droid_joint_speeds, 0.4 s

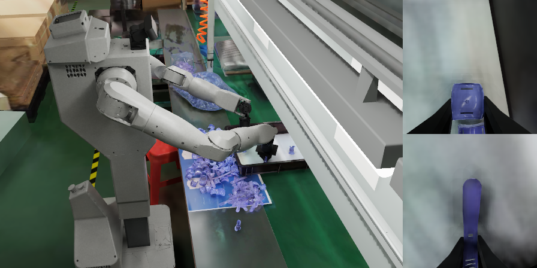R joints -62 -15 88 55 -38 -50 31, 696 36 33, 11 23 -97, 89 -46 -1, 14. L joints 44 38 -62 -76 -7 16 70, 600 145 45, -7 -36 -93, -98 17 1, 31. Camera 138 -1529 1304, 11 82 -56, 99 -14 0

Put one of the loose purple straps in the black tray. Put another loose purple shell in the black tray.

[-0.03, 0.01, 0.08, -0.03, -0.13, 0.03, -0.07, 1.00, 0.00, -0.01, 0.00, 0.02, 0.00, -0.01, -0.01, 0.86]
